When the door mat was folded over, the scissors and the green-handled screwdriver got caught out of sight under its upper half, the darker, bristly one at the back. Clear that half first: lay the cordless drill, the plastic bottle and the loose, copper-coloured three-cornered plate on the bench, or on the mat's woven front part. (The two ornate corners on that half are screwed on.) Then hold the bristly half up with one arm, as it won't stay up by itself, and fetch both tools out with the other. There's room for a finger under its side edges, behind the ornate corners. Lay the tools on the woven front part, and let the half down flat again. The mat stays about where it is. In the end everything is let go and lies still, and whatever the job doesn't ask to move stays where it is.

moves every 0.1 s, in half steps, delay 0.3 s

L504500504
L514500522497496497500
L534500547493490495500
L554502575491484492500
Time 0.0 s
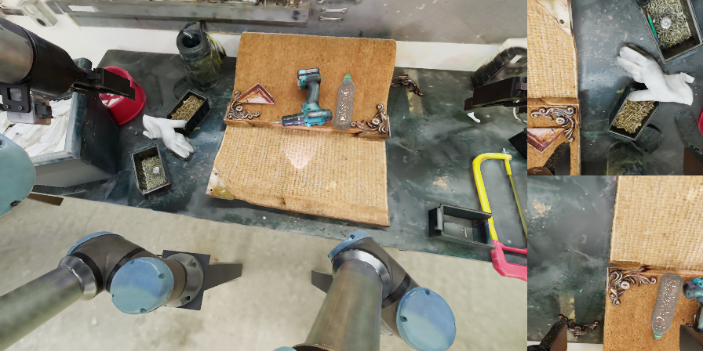C567 R597582318504588547400499510087 L415582336503589546401498512087

L573508598486478491500
L588520617485474489500
L605536631482472489500
L619556640482470489500
L631576645481466490500
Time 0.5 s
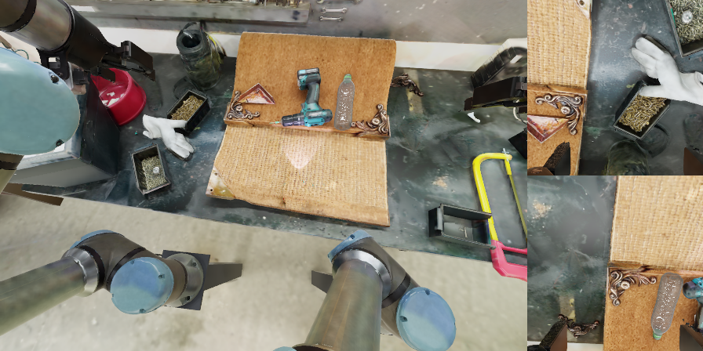C567 R597582318504588547400499510087 L425583351503592540400503501087

L638596647482464492500
L642616642482462495500
L641636632482464495500
L639648617483464496500
L630656601485466498500
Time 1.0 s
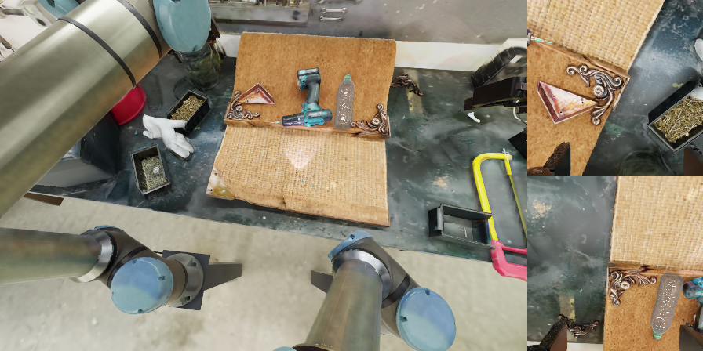C567 R597582318504588547400499510087 L453599383501596527404508474087

L617652584486468499500
L598644565487474501500
L581624549490478501500
L560598532493484501500
L537560518496490501500
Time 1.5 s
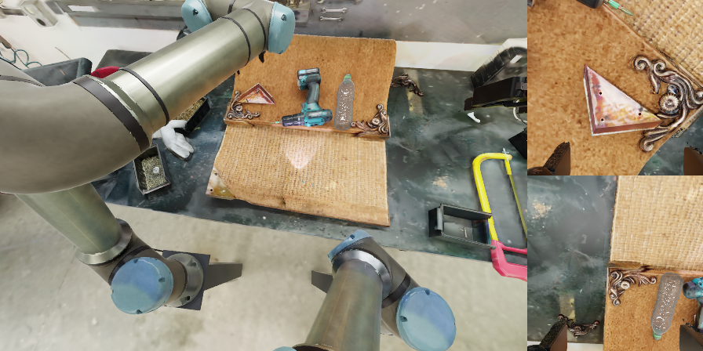C567 R597582318504588547400499510087 L482632407498599514414505448087

L517526507
L505506503
hold
hold
hold
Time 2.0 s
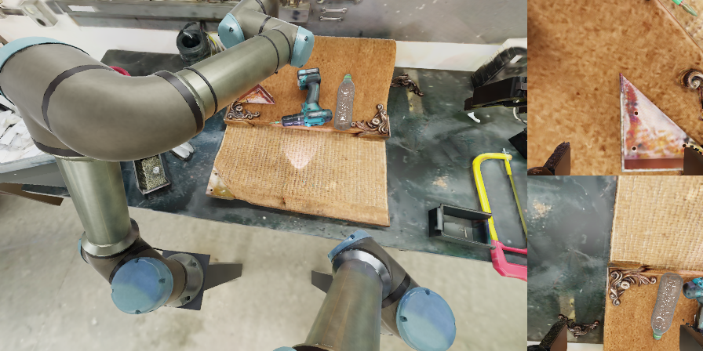C567 R597582318504588547400499510087 L492649413496599510420502440087

hold
R502502506
R507508523496500504500
R514520552491502508500
R516534582487504509500
R513552611484504509500
R500572636481504509500
R482596658478504509500
R459620670477506504500
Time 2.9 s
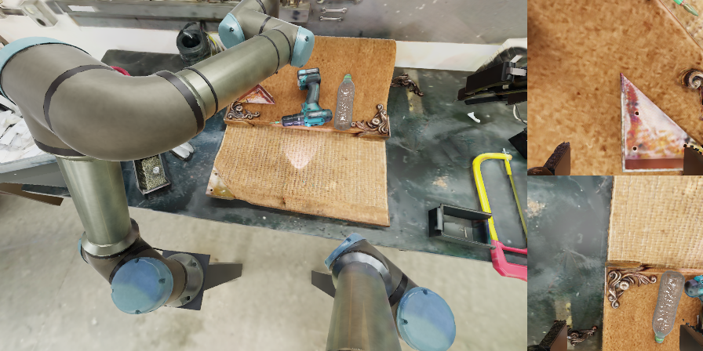C567 R600586328500591542401495511087 L492649413495599510420502440087

R434640673477506501500
R411654665479506497500
R395660647482504497500
R388656624485504495500
R394640597488504495500
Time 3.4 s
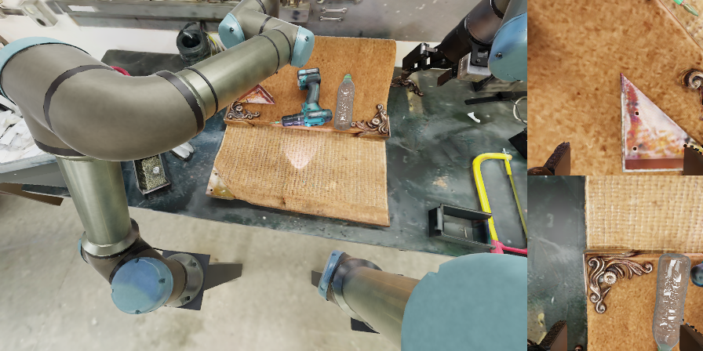C567 R592612364498597525402494516087 L492649413495599510420502440087

R411612568492504494500
R442572540495502497500
R475532517
R494506505
hold
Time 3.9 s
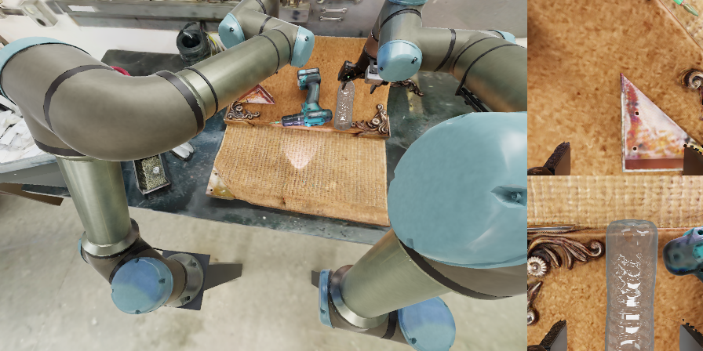C567 R569643388502599515402499520087 L492649413495599510420502440087

hold
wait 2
R501504501 L500504500500498500460
R503508500 L500508500500498500460
R501520501 L500520500500498500460
R503530500 L499530499500500500467
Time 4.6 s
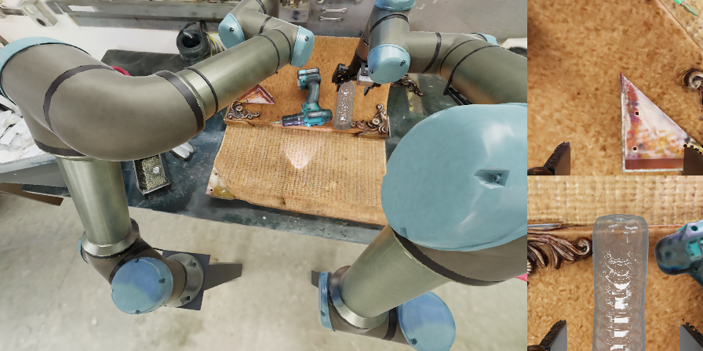C567 R567645389502599514402499520087 L492649413495599510420502440085

R503536503 L499536501500500500484
R503534503 L499532501500500500491
R503534503 L497532503
R501534501 L496534501
R503536503500500497500 L497536503
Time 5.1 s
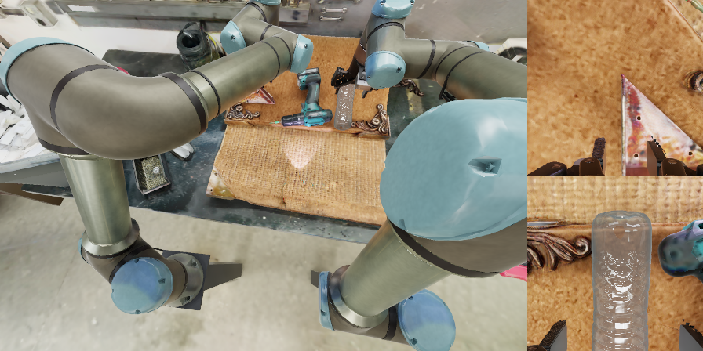C567 R567650390502599515402499520087 L492654413495599510420502440035

R503534503 L499532501
R501534501 L497532503
R501534501 L496532501
R501530501 L496528501
R501524501 L496522501
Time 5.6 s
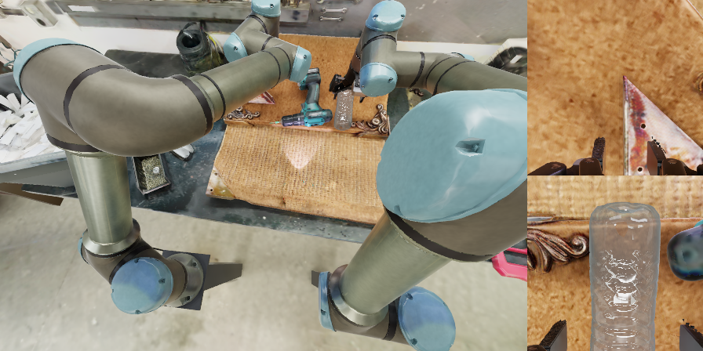C567 R568657391504599515402501520087 L492661414495599510420502440036

R500516500 L497516503
R500514500 L499512501
R500508500499498501460 L497506500500500500464
R500506497499500501460 L497502500500500500464
R500502497499500501460 L499502499500500500466
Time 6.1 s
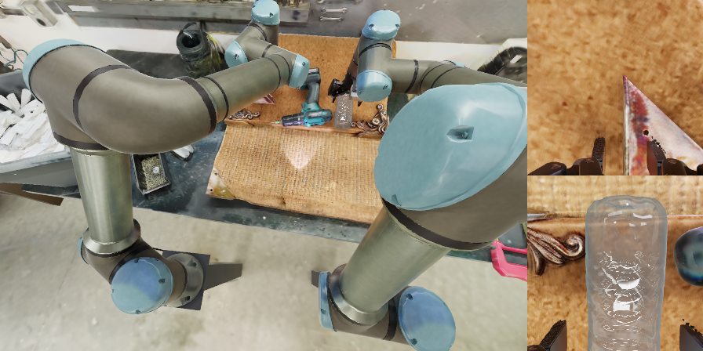C567 R568662391504599515402501520087 L492666414495599510420502440036

R501502499500500500460 L499500501500500500483
R501502499500500500460 L499500501500500500495
R500500500500500500460 L500500500500500500495
R500488500500500500460 L500488500500500500495
R500476500 L500474500
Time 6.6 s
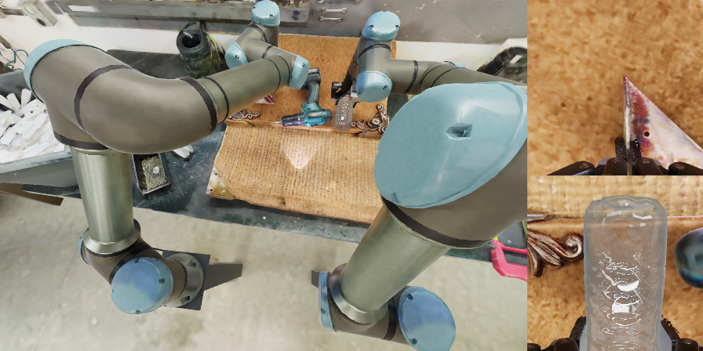C567 R568663391503599514402500519058 L492666414495599510420502440004

R502450496 L495450486
R502436493 L492434473
R505426488 L487426452
R504426486 L485428444
R504426483 L484426437
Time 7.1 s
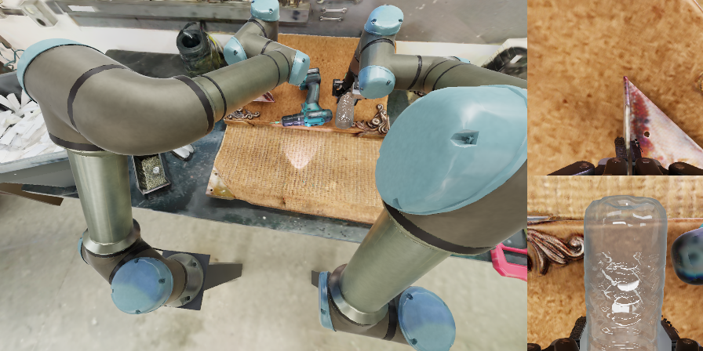C567 R568656390503599514402500519057 L491660412495599510420502440004

R504426483 L482426438
R505428482 L485428438
R505426482 L482428438
R502452490 L491454460
R501478499 L495478483
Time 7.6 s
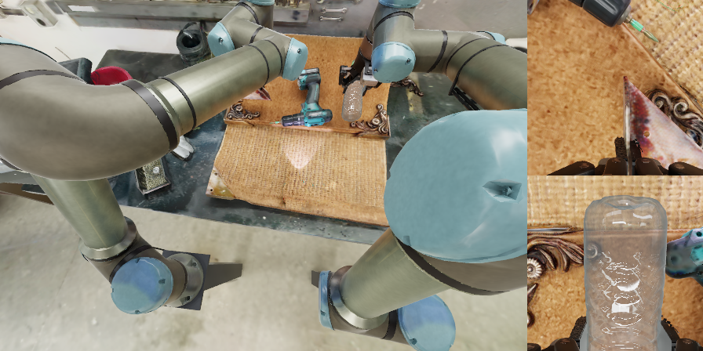C567 R569640386503599514402500519057 L487643399495599510420502440004

hold
hold
L499516487499500499495
L492556451494500500495
L482604404489500499495
L467634363484500500495
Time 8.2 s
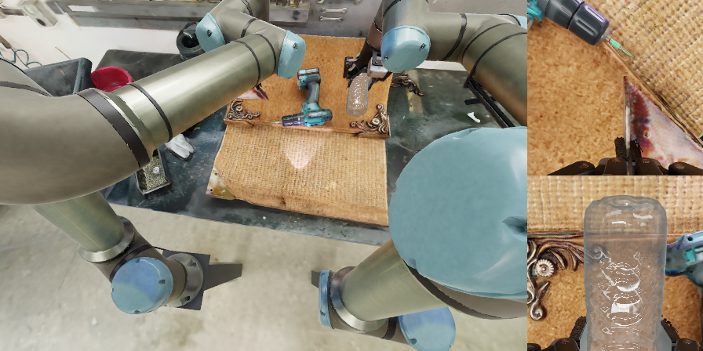C567 R569634385503599514402500519057 L486638394495599510420502440004

L458638347482500500495
L453618357484500500495
L465578400489500499495
L483534454
L498506489
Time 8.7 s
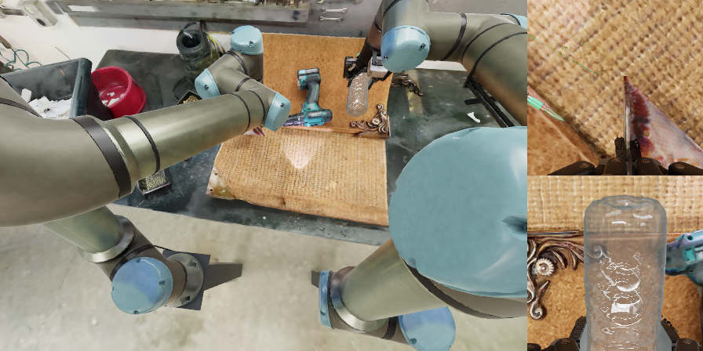C567 R569634385503599514402500519057 L478666366495600498420495440004

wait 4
R505504490
R519518464497500500490
R540538424493500501490
R555556387490498501490
R558570358487498501490
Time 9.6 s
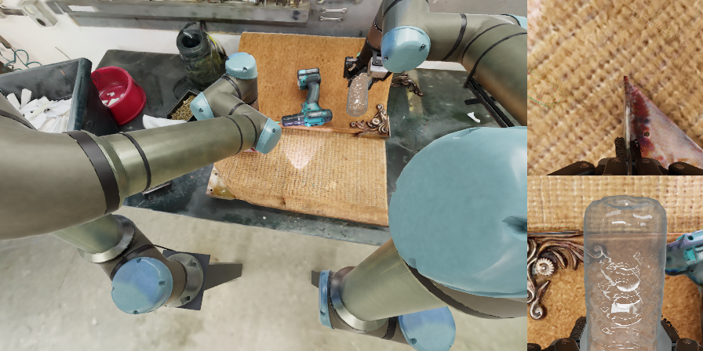C567 R570635384503599514402500519057 L476670360495600496420494440004

R554580335487498501490
R545586321486498502490
R532586319486498502490
R517582330486498505490
R506572350488498505490
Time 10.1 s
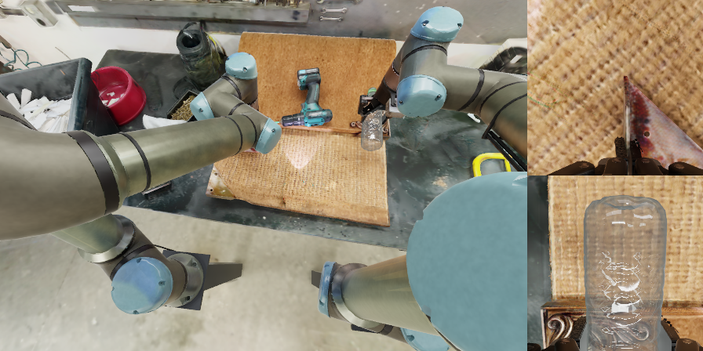C567 R582651351502600505402501518057 L476670360495600496420494440004

R500558382491498505490
R497536425
R496516466
R499504490
hold
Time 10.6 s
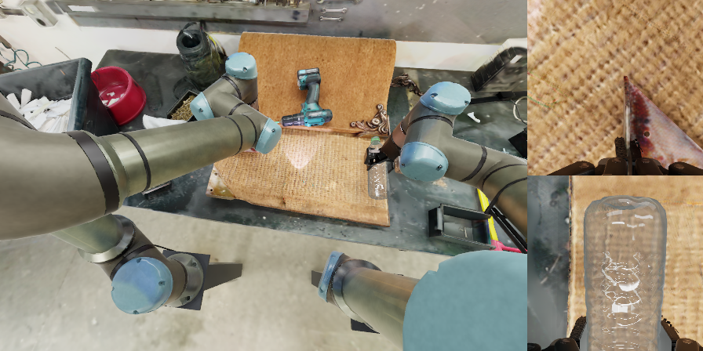C567 R584667320499600496401499516057 L476670360495600496420494440004

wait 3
R497512497 L500510500
R497522497 L499522501501502501495
R497528497 L499528501
R499522499 L499524501
R500516500 L500516500
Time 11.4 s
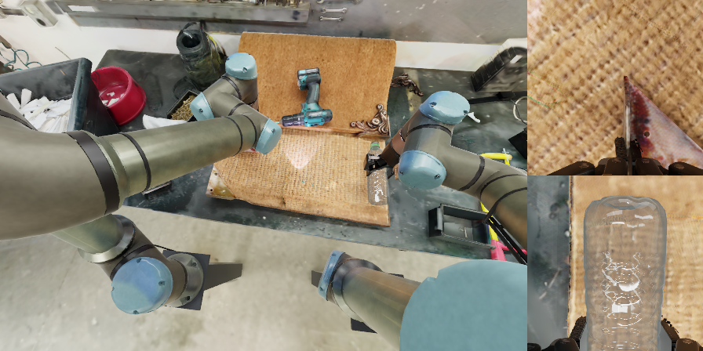C567 R584668319499600496401500516057 L476670360496600496420494440004

R500510500 L500512500
R500506500499500499530 L500508500500500500531
R499502499499500499530 L499504499500500500531
R500500500500500500530 L499502499500500500531
R500498500500500500522 L499502499499500501517
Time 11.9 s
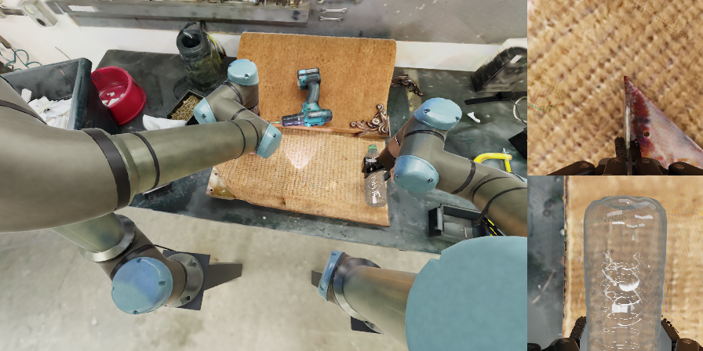C567 R584672319499600496401500516057 L476674360495600497420494440005

R500486500500500500510 L500488500500500500505
R500474500 L500474500
R516452500 L508452506
R530438498 L518438511
R550428493 L529428517500500500540
